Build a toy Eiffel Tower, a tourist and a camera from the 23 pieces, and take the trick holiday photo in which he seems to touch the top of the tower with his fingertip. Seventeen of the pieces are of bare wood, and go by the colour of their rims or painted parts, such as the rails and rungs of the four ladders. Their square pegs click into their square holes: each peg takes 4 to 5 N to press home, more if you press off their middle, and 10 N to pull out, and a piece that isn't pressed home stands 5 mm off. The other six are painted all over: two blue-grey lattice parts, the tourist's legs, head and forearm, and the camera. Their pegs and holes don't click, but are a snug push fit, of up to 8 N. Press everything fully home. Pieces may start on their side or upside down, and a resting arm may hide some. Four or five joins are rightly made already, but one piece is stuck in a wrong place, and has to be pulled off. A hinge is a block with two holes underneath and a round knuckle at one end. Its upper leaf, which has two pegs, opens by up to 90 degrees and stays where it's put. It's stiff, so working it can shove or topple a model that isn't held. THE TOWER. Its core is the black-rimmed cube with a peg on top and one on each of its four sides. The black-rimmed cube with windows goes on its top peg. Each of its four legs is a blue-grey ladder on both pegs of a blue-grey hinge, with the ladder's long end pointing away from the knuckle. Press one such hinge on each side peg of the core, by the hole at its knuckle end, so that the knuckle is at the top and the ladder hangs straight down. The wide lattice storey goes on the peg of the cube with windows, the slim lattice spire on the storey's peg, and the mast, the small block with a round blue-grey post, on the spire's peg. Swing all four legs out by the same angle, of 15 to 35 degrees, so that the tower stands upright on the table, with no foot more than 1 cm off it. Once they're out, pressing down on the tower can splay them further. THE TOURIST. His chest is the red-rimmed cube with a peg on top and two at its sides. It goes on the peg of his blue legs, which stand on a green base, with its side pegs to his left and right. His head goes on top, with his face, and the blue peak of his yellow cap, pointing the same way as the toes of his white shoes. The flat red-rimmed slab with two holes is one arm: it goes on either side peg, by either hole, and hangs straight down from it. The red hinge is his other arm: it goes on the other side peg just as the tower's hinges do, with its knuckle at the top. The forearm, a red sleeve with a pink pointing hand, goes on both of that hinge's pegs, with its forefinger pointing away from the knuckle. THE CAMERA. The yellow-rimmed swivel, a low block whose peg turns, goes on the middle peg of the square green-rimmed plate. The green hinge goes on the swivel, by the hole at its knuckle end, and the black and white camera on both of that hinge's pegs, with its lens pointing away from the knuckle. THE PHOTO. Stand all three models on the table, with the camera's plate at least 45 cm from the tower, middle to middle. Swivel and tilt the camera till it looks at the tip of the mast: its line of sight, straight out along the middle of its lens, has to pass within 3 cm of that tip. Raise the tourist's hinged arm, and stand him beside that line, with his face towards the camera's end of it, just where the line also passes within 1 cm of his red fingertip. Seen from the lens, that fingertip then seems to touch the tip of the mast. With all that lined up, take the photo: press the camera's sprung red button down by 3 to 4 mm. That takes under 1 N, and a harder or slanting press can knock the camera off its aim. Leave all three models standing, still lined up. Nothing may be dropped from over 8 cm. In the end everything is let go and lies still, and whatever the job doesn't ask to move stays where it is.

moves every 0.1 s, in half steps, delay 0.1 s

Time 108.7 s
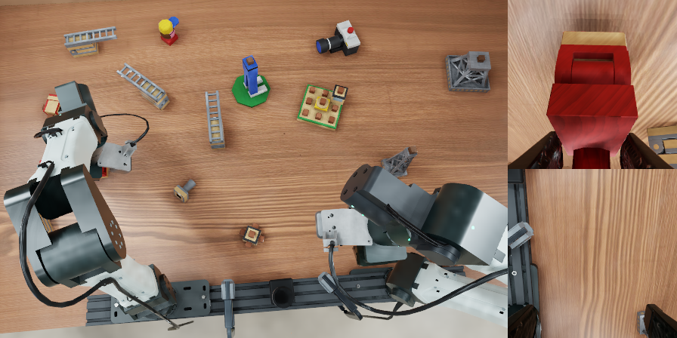C572 R542672275478596514493484598068 L401709315453588497511502401031

L500510490495504506490
L500506490495504506490
L499506491496504508490
L500506490496504508490
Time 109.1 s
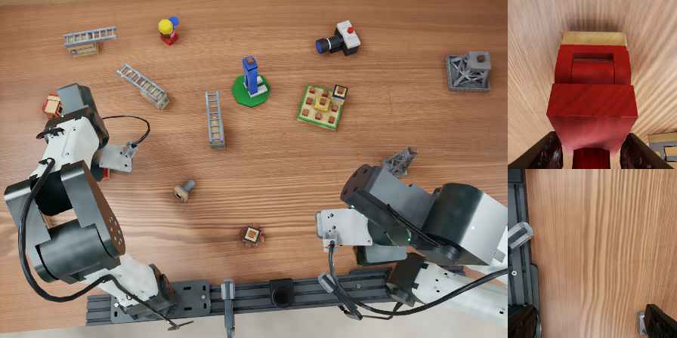C572 R542672275478596514493484598068 L401710315453588497511502401031

L499504488495504506490
L501504487495504506490
L502504489495504506490
L502504489495504506490
L502504489495504506490
L501504487495504506490
L501504487495504506490
L502504489495504503490
L502504489495504503490
